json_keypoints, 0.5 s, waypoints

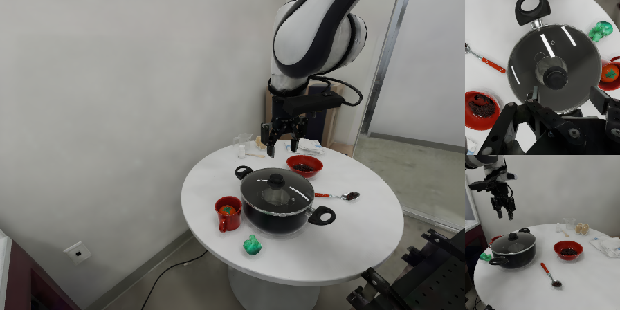R 505 96 255, 0 0 -100, 6 100 0, 71. Camera 137 403 501, 82 -33 -47, -40 -91 -7
{"arm": {"points": [505.0, 95.8, 374.9, 502.1, 50.6, 254.9, 507.3, 141.0, 254.9]}}

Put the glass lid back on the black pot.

{"done": true}
